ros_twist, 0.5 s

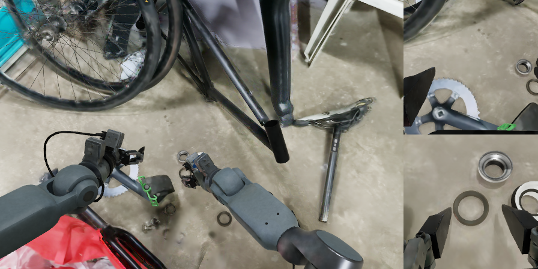R 574 19 32, 44 42 -80, 69 -72 1, 57. L 584 193 220, 72 -19 -67, -26 -97 0, 101. Camera 100 -45 1196, 47 2 -88, 4 -100 0

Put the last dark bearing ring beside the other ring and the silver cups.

right_twist: {linear: {x: -0.177, y: -0.146, z: 0.059}, angular: {x: -0.01, y: 0.03, z: -0.44}}
right_gripper: {position: 0.064}
left_twist: {linear: {x: 0.000, y: 0.000, z: 0.000}, angular: {x: 0.00, y: 0.00, z: 0.00}}
left_gripper: {position: 0.101}
